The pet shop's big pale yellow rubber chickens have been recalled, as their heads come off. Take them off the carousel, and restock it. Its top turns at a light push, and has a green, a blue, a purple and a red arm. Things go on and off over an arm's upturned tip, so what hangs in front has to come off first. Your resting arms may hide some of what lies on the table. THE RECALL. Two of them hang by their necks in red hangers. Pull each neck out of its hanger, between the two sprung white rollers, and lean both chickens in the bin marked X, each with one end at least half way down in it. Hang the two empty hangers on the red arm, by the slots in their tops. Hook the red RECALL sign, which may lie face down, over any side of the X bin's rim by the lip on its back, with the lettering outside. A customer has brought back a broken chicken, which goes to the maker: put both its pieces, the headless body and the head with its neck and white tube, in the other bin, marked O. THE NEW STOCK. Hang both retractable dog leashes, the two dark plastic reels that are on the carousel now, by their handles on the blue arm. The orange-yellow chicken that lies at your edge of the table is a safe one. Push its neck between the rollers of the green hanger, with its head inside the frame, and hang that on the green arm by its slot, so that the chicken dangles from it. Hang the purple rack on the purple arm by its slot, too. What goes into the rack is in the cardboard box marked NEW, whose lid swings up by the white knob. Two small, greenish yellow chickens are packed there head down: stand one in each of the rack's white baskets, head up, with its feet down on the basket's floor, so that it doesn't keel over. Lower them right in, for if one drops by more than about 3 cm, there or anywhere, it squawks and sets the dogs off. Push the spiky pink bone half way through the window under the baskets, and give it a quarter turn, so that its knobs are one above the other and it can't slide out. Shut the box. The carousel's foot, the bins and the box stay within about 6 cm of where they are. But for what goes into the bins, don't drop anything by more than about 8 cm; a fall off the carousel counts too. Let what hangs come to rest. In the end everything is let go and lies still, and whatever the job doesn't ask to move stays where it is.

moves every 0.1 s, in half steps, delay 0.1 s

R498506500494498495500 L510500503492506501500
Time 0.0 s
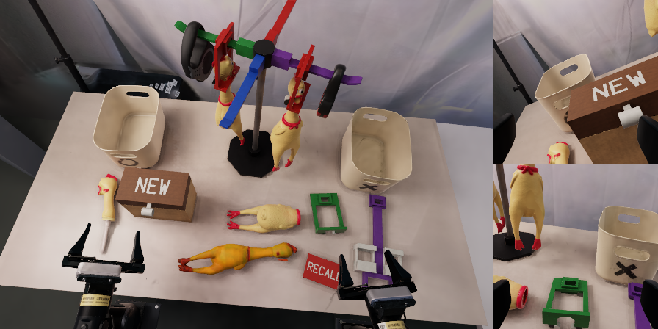C564 R570677274492521597599493509100 L423673287499509600589545496100

R494514500485494487500 L522502504486512501500
R490524499474490480500 L539502509474522502500
R488526499468486473500 L553502512466528505500
R486528499465482469500 L561504513460532503500
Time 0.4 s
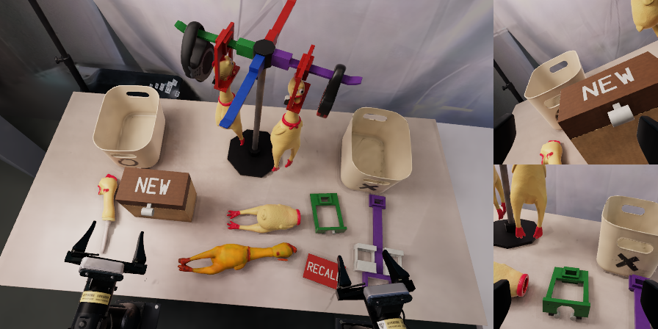C564 R569680274491533594598487514100 L428673288508520598587546483100

R486530497463480469500 L565504515460532505500
R486530497464480471500 L568504517460530505500
R486528499464478473500 L570502516460530507500
R488526499466476473500 L572502516461530509500
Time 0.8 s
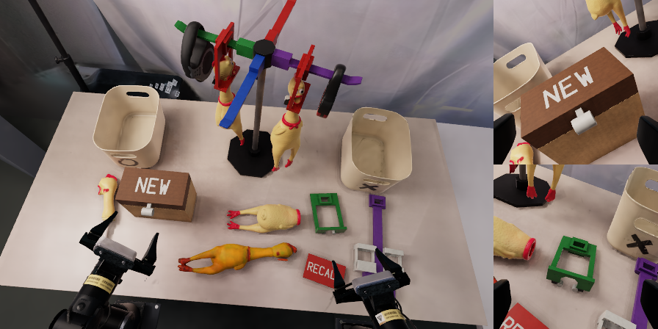C564 R566685273488553584593477528100 L438674290523541588580543459100

R490524499468476471500 L576504516461530513500
R490524499466474471500 L580506516459530513500
R490526497464474473500 L584508515459530515500
R490526495464474477500 L586510515461528515500
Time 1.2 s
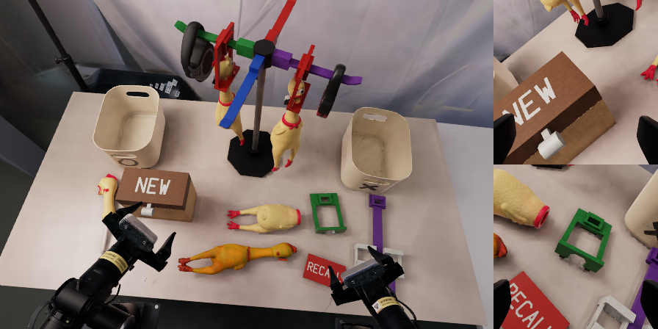C564 R565689273487570570584470545100 L450674294532561573569538438100

R490524495466474479500 L589512513463528517500
R490518495475480484500 L569510508471520512500
R492514497479484488500 L571514508475518510500
R492516497479484488500 L575520510475516510500
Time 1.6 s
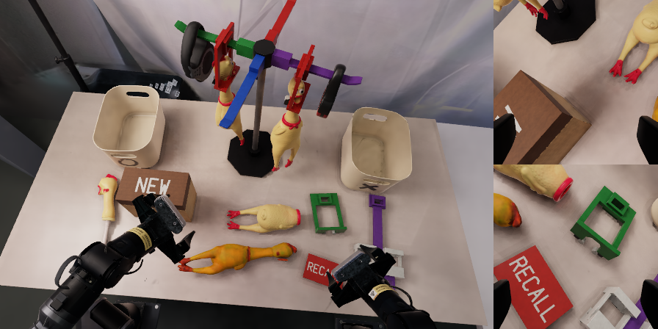C564 R564692272487581557575471559100 L461675296535574557556532424100

R494518496475482486500 L587524513475520510500
R496512498483486489500 L561518507480512506500
R496510498483486489500 L561522507482512505500
R496512496481484488500 L569526508482514505500
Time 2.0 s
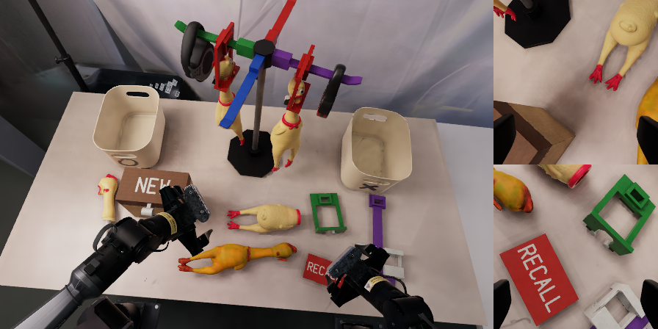C564 R563695272487587547569474567100 L472678299535582545549526416100

R494514496477480486500 L583532511480518506500
R496512496483484489500 L567526507484514505500
R496512496483484489500 L567528507484514505500
R496514496481482488500 L571532508484514505500
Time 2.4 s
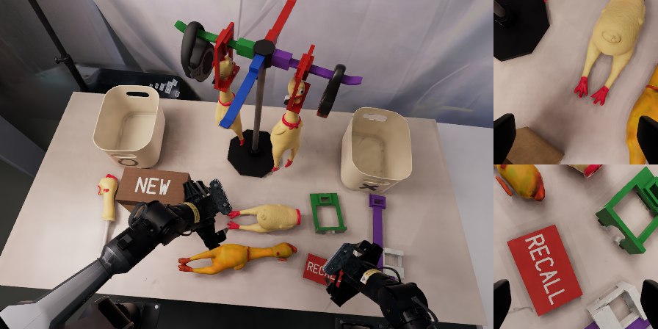C564 R562697271489592538562477575100 L483683302535587536541520411100

R496516496477480486500 L581538509484516505500
R498512496481484489500 L563532505486512503500
R498512496481484489500 L565532505488512503500
R496512494481482489500 L569536506486514503500
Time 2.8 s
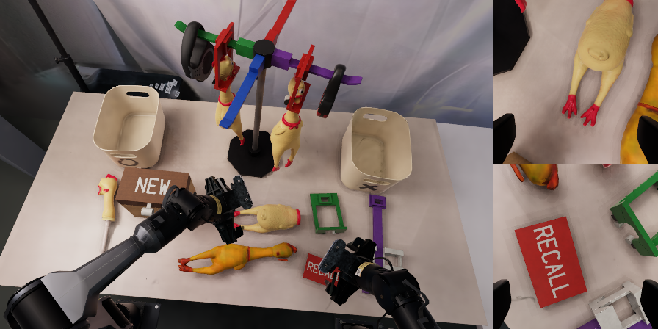C564 R561699271491596527554482582100 L493688304535590528534515407100

R496516494477480488500 L579540508486516503500
R498512494483482489500 L562534503488512503500
R498512494481482489500 L562534501486512503500
R498512494481482489500 L564532503486512503500
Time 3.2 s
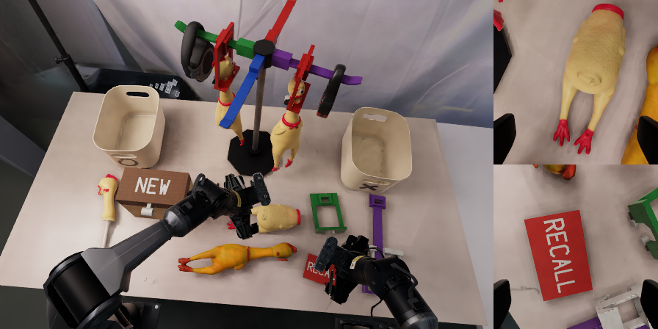C564 R561701271494598516546488588100 L504694307535592520528511405100

R496512496481482491500 L566532503486514503500
R498510496483484491500 L558530499488512503500
R498508496487488493500 L542522497490510503500
R500506494490490495500 L534518495492508501500
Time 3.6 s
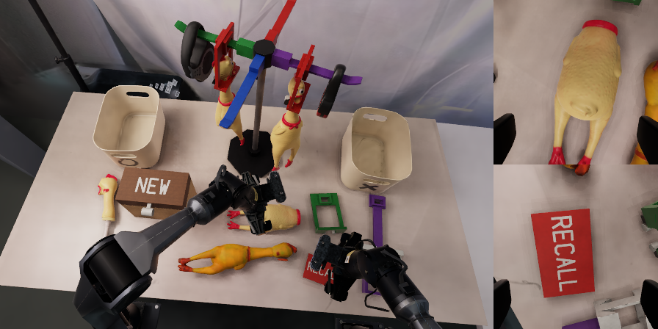C564 R560703271497600509539493592100 L513699309534593514522506403100

R500506494490490495500 L530516494492506501500
R500506496490490495500 L530514494494506500500
R500504496492492495500 L527512492494506502500
R500504496492492495500 L523512492494506502500
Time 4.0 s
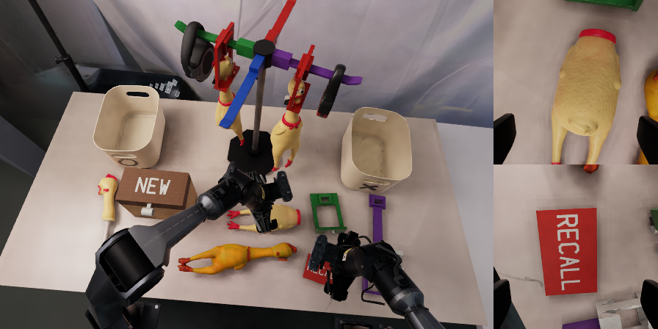C564 R559703271498600505536496593100 L517701310534593511520504402100

R502504496492494495500 L521510492494506500500
R502504496492494497500 L519510492494506500500
R502502498494494496500 L521510492494506500500
R502502498494494496500 L517508493494504500500
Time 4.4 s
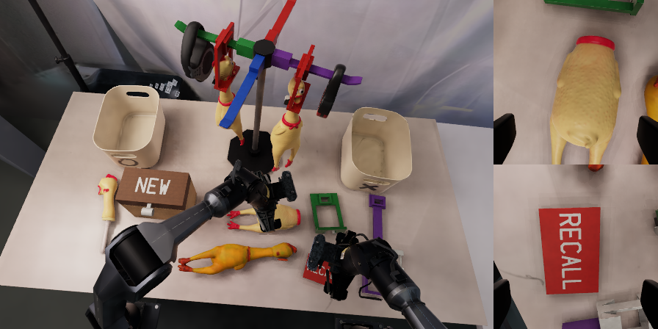C564 R559704271499600502534498594100 L519703311534594509518503402100

R500500498496496496500 L511504489494502500500
R502500496496496498500 L507502487
L507502487
L507502489
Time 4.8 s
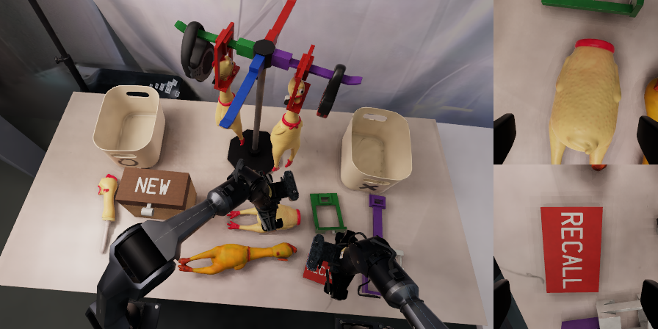C564 R559704270500600501532500595100 L520703311533594508517503402100

L507502489
L505502492
L504500494
hold
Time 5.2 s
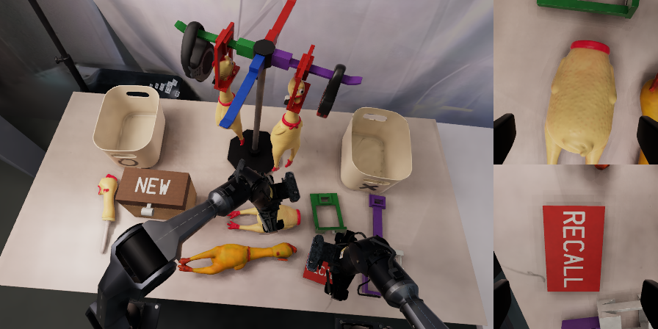C564 R559704270500600500531500595100 L521703310534594507517501401100

hold
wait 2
R500524498 L504516500500508500500
R502548498 L510532497502516500500
R502566494500502500500 L518556497502524500500
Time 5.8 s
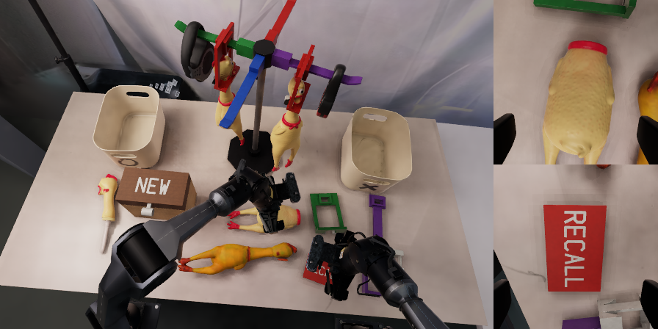C564 R560706270500600499531501595100 L521705309533594505514500401100

R502570498 L524564498502526500500
R500550498 L520552500502520500500
R500544500 L518544503504512498500
R498540498 L518534505504506498500
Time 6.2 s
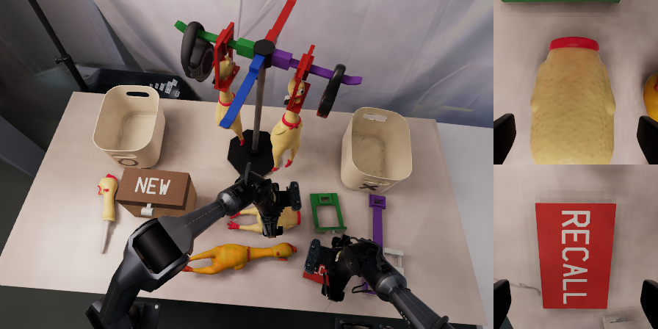C564 R560715270501600499532501595100 L523715308532595500502499400100

R498540498 L521532506504504498500
R498530498 L514526505
R498526496 L512522505
R498524496 L513516507
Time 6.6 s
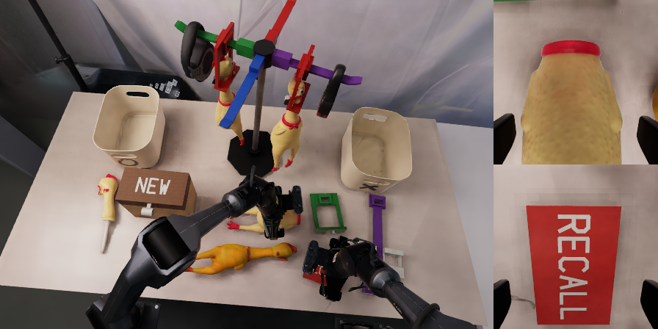C564 R560720270501600499532500595100 L525720308532595499500499400100

R498524494 L513516507
R500524496 L513514507
R500522496 L510514505
R500522494 L510514505
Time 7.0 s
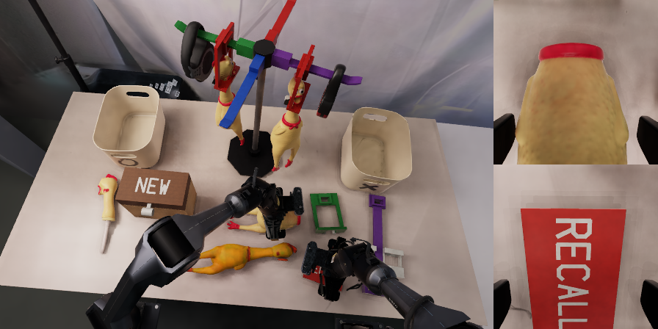C564 R560723270501600499531500595100 L527723308532595499500499400100

R500518494 L508510505
R500512494 L506506505
R500508494 L506500505
R500506494 L504498506
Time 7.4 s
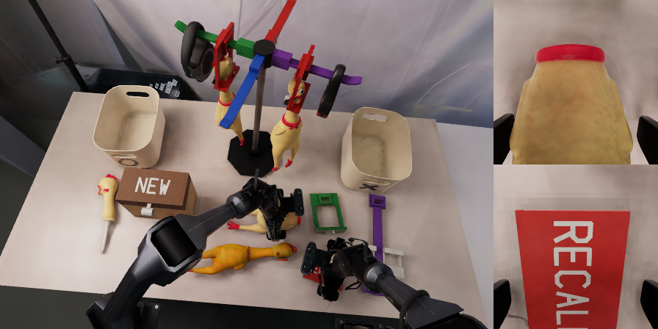C564 R560725270501600500532500595100 L527725308532595499500499400100

R500506494 L504498506
R500504494 L504498506
R500504494 L502498506
R500502496 L502500504
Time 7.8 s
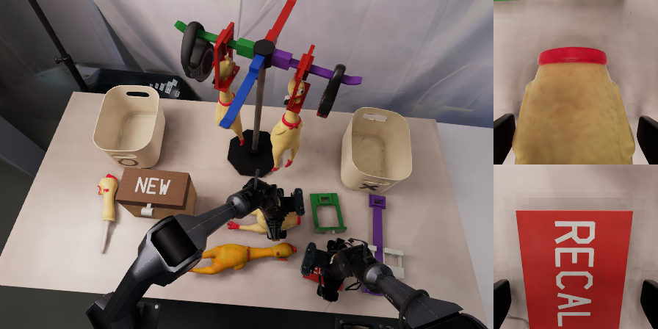C564 R560725269500600499532500595100 L528724308533594500500500400100

hold
hold
hold
hold
R500500500500500500460 L500500500500500500460
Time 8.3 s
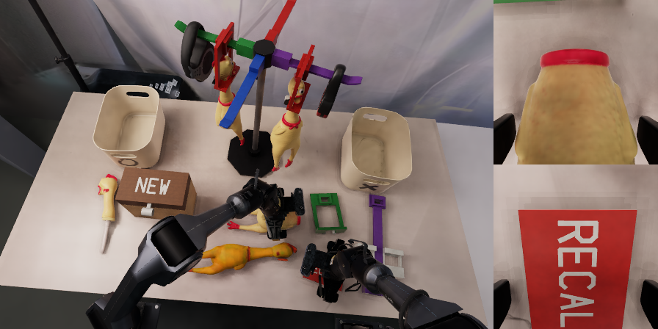C564 R560726269500600499532500595100 L528724309533594501500501400100

R500500500500500500460 L500500500500500500460
R500500500500500500460 L500500500500500500460
R500500500500500500460 L498500498500500500460
R500500500500500500460 L498500498500500500460
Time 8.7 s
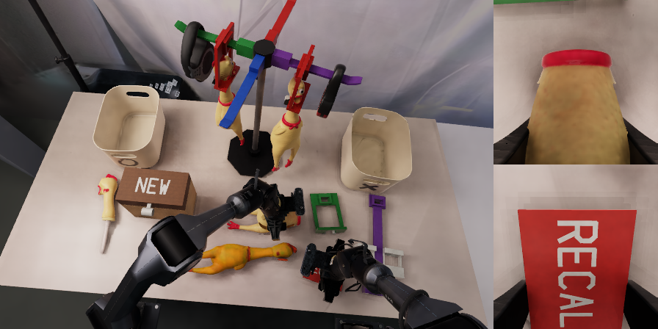C564 R560726269500600499532500595069 L528724309534594501500501400054

R500500500500500500460 L498500498500500500460
L498500498500500500460
L500500498500500500460
hold
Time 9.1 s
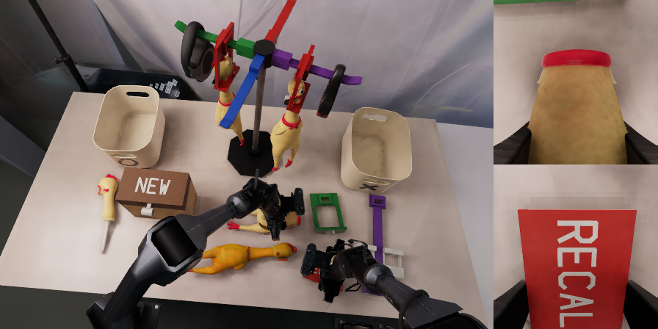C564 R560726269500600499532500595069 L528725309534594501500501400053

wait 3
R500480500 L498470498
R500462500 L498442498
R502434506504502500490 L492400497500500498490
R505414512506502498490 L486366497502498496490
R514408527516502497490 L472352498505492492490
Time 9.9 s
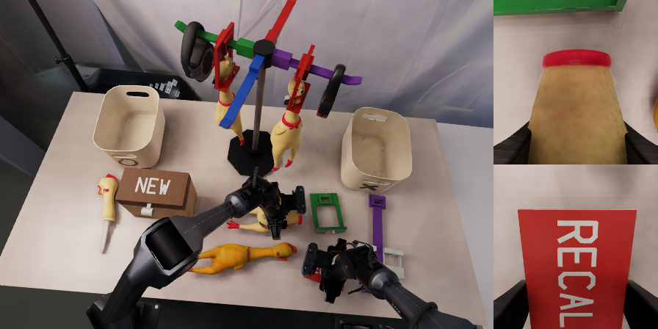C564 R559718269499600501532499595069 L528714307535594500499501400053

R525410536524500496490 L456350498507488489490
R529430540526500496490 L446376500509486487490
R529446540526502496490 L440402499507484487490
R527456538524502494490 L442420499507484489490
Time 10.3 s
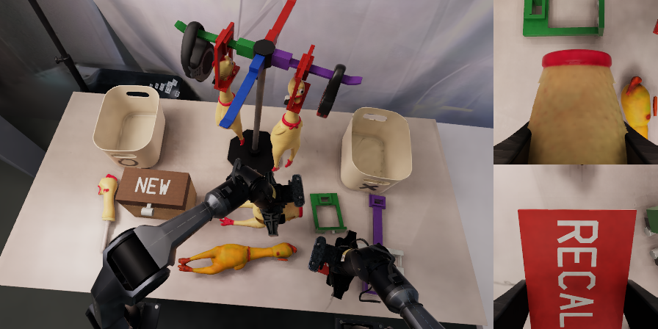C564 R562707274500599513533488594069 L521692306541591506505505400053

R521466530520500496490 L458444501505488492490
R521466530520500496490 L462438503507486487490
R523464536522502496490 L458432503507486485490
R523460542528502496490 L450424502509482483490
